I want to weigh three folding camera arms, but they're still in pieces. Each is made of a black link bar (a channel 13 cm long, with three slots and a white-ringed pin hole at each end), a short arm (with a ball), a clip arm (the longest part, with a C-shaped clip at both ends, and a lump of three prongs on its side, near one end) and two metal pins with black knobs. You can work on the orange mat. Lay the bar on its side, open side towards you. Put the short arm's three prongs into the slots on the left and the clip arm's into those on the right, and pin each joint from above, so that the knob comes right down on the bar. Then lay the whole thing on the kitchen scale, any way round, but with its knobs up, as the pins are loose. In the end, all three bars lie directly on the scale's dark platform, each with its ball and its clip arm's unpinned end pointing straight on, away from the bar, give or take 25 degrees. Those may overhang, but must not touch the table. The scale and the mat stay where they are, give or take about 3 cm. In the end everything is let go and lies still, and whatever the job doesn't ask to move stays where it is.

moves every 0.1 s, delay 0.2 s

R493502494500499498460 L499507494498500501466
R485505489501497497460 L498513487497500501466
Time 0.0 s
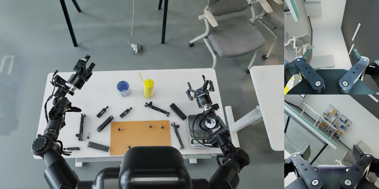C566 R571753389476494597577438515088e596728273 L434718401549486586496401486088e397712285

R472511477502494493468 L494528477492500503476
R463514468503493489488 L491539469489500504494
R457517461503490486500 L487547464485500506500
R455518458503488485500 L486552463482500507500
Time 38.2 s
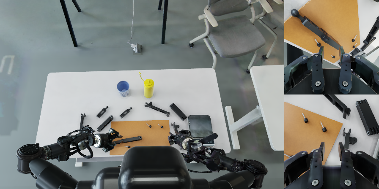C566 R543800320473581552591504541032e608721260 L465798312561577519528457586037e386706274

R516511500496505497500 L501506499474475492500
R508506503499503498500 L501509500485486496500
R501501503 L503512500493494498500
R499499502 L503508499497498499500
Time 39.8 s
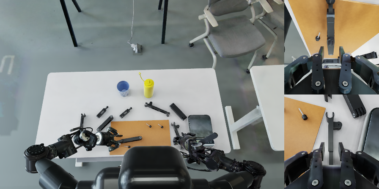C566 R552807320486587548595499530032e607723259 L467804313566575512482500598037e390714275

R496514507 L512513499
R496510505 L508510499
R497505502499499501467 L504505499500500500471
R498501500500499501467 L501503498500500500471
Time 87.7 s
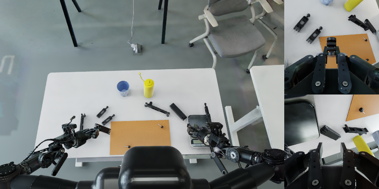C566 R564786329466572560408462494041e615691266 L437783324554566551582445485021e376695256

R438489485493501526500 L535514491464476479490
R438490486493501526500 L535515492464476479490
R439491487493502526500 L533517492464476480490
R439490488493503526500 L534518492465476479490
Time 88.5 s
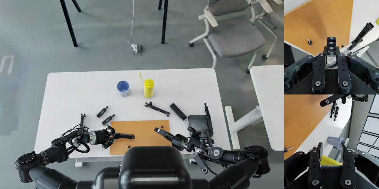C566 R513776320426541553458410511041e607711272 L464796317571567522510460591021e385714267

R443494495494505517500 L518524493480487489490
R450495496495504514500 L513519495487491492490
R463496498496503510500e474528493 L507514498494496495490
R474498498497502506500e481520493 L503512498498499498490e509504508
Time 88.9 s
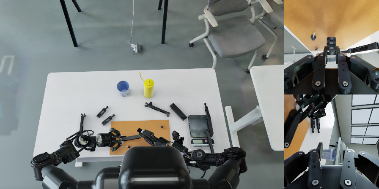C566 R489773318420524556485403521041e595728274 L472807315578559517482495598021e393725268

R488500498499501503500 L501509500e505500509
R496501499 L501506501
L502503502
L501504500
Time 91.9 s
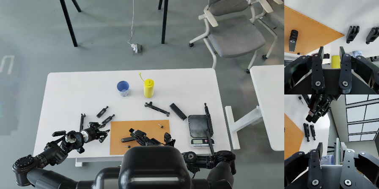C566 R480773317420519557494403524041e587736272 L442801332551572547432501573039e383713264

L496511520499493502500
L500506510500497501500
L502500504
L501499501
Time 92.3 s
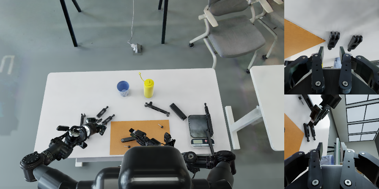C566 R480773317420519557494403524041e587736272 L437807342540576552421499561039e387717267

L501499502
L501499502
L501499501
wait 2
L505506507
L509513512499499500500
L512516512
L512516510
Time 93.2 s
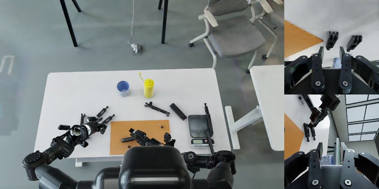C566 R480773317420519557494403524041e587736272 L438808344539576553420499561039e389719269

L509513507
L507509505
L504505502500501500470
L502502500500500500470
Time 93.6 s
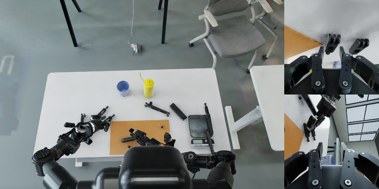C566 R480773317420519557494403524041e587736272 L441814348539576552420499560039e394723273

L501501499500500500480
L501501499500500500489
L501501499500500500489
L500501499500500500489
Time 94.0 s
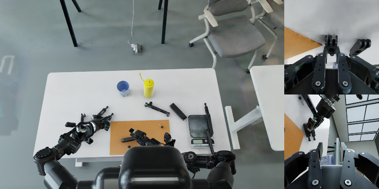C566 R480773317420519557494403524041e587736272 L442814349539576553420499560021e395724273

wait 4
L500491499
L500482499
L503470499496495489490
L507462497492490479490
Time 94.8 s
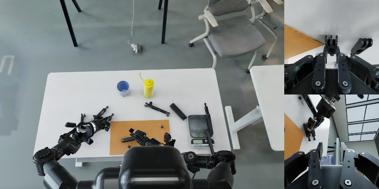C566 R480773317420519557494403524041e587736272 L442813348539576552420499561021e394723272

L511464491488485471490
L515468487485482466490
L518474484484481464490
L521477483484481462490
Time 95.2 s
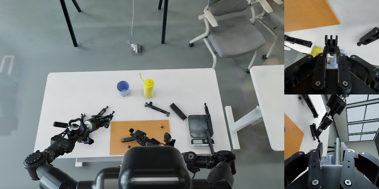C566 R480773317420519557494403524041e587736272 L448798346556566551418536544021e389720268

L523481481484481462490
L524482481484481462490
L526481480484482462490
L526481480485482463490
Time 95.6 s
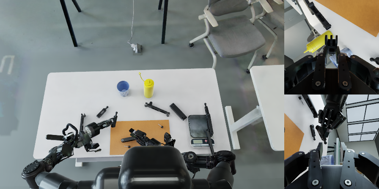C566 R480773317420519557494403524041e587736272 L457788340571542557444582509021e388724258

L524481482487485469490e514522466
L522483483489488474490e515520467
L516486487492491481490
L512489490495494487490
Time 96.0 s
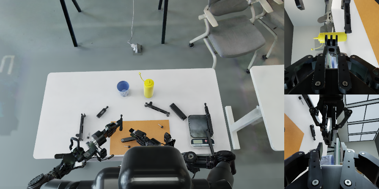C566 R480773317420519557494403524041e587736272 L465780333572521567486598485021e391732247

L505493497498497494490
L502497499
L499499501
hold
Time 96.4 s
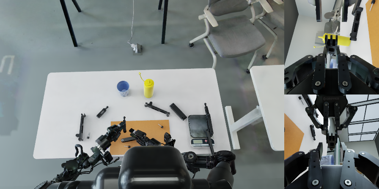C566 R480773317420519557494403524041e587736272 L471776329569512572507597477021e395735241

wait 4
R493502506500501501500
R485504511500502502500
R483503512
R484503511500501501500
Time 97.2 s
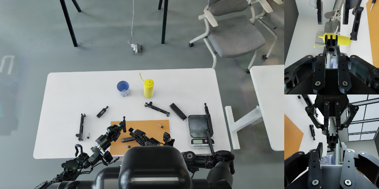C566 R479773319421519558494403523041e586736272 L471776330568512572507597477021e395735241

R488501510
R491500507
R495500504501500500468
R498500502501500500468
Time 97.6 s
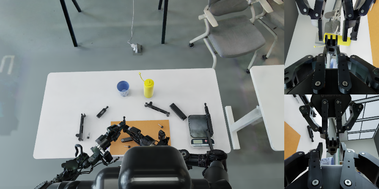C566 R473775323421518559496403524041e580739274 L471776330568512572507597477021e395735241

R500500501500500500480
R500500500500500500489
R500500500500500500489
R500500500500500500489
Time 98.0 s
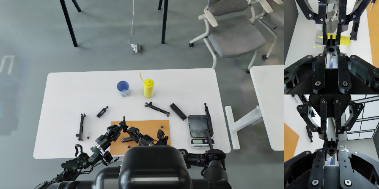C566 R472774323421517559496403523021e578739274 L470776330568512572507597477021e395735241

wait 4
L500499500500500500514
L500499500500500500514
L500500500500500500511
hold
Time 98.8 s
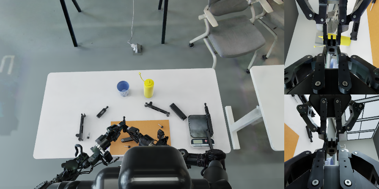C566 R472774323421517559496403523021e578739274 L471775330569512572507597477027e395735241

hold
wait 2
L494500493
L487498486
L483488483504502505500
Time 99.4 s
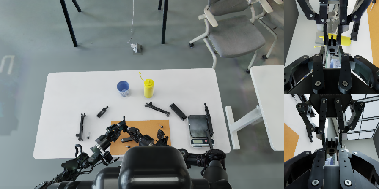C566 R472774323421517559496403523021e578739274 L470775329568512572508597477034e394734240

L482477484509505510500e483479483
R506500500506498497490 L488481491524511522500e488484494
R512501500512495493490 L495492495535516532500
R522501501524492486490 L497494500540517533500
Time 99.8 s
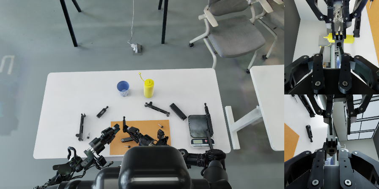C566 R472774323421516559496402521021e579739274 L464769323571511569495599489034e389729236

R527500501533489481490 L497493501541517532500
R513502501539486478490 L498494501542517531500
R498502501542484476490 L498494501543518530500
R484500500537486479490e487492517 L498494501543519529500
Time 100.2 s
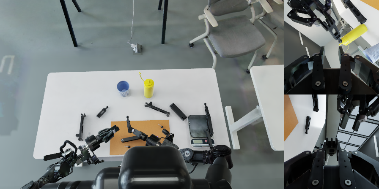C566 R480775322416513553474405482021e583733278 L463766322582511556455574550034e386725241

R477498501532488483490e484497512 L498494501543519528500
R480498501522492489490 L498494502543521527500
R484498500515495493490 L498494502542521527500e491478525
R491499499507497497490 L498493504542522528500e490472524
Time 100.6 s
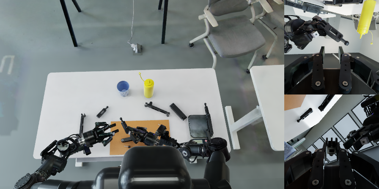C566 R474775322410513543459437434021e579730285 L463765321590518540459506591034e384721248

R497499500e503508491 L497492502541523529500
Re507511487 L497491504540523528500
R502501501 L498492503539524528500
L498494504537523530500e495477511
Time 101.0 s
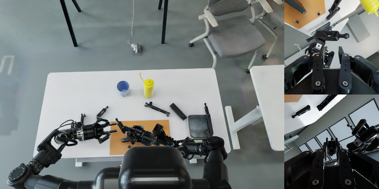C566 R470774322409513540460446426021e577730286 L462764321590534527495447585034e381713255

L498496504536522531500e495476510
Re504508490 L498498504530520528500
Re504509488 L500500504525516524500
R502502500 L502500504518511517500
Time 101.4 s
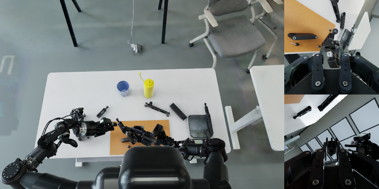C566 R471775322409513540459446426021e578731284 L461763322575562523554423534034e379705259

L504498502512508511500
L502498502506504506500e500493506
L502498499e499492504
hold
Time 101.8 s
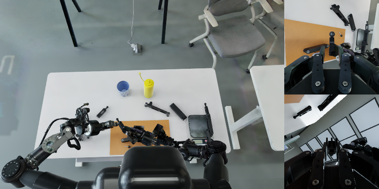C566 R471775322410513541459445427021e579733282 L461764324563572529574433507034e379704261

hold
hold
hold
L507507504
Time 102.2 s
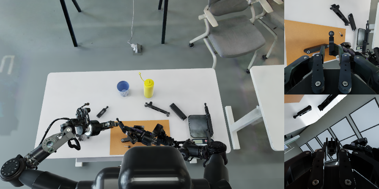C566 R471775322410513541459446427021e579733281 L461764324562573529575434506034e379703262

L513515507499500500500
L516517506
L516515506
L512512505499500500500e507502514
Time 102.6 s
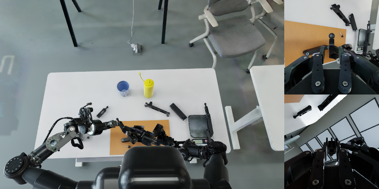C566 R471775322410513541459446427021e579733281 L464767325562573529575434507034e381706265

L508509503e504496512
L503502503500500500471
L501500502500500500471
L500500501500500500482
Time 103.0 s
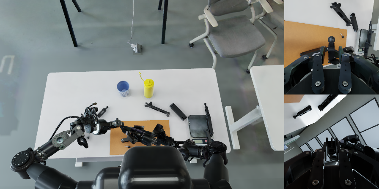C566 R471775322410513540459446427021e579733281 L468772327562573528575434508029e384708269

L501500500500500500492
L501500500500500500492
L501500500500500500492
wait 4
R500500499500500500514
R500500499500500500514
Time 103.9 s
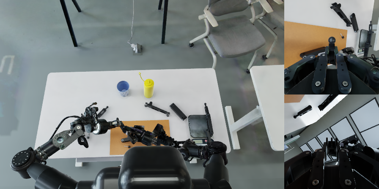C566 R471775322410513541459446427021e579733281 L468772327562573528575434508014e384708269

R500500500500500500510
hold
hold
hold
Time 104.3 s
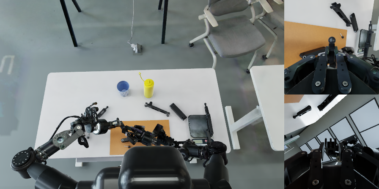C566 R471775322409513540459446427033e579733281 L468772327562573528575434508014e384708269

hold
R508499497 L492504500498496499490
R516497493 L485509499495492497490
R527498490490505499500 L469511500487481494490
R534499489480509499500 L458510502481472492490
R532505491467513500500e531492481 L460523493476467493490
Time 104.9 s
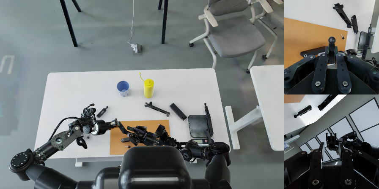C566 R475774320410514541458444429033e583732280 L465773327562572529570432519014e382707267

R529510497458517501500e524494483 L470536481472464493490e495496488
R522513499456518501500 L481543472469464494490e499502495
R517516501457517500500 L486542473468465495490
R511517502457517501500 L493543473467467495490
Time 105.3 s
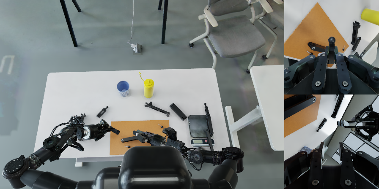C566 R488778318420538546447418476033e593729275 L451784323556577532539442572014e380706261

R509517504457517501500 L495545473467469495490
R505518504457517501500 L500543478472475496490
R504519505457518500500 L502541483476480497490e514519514
R501520503458518500500 L507531491486489498490e513513516
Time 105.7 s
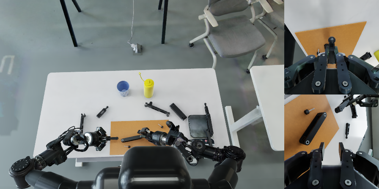C566 R493787318430565530451426546033e592728276 L447801313549585518494482598014e382712262

R500521504458518500500e475494526 L508521502497496500490
R499521503463515500500e476484532 L507510503
R501520507471512499500 L503504499
R500516505480508499500 Le500495506
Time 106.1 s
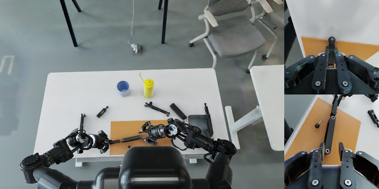C566 R494797317434575501469472591033e583728284 L449813310549586511479499598014e387718266

R501512505488505498500 Le500494508
R500505503494502499500 L498499502
R501501503
hold
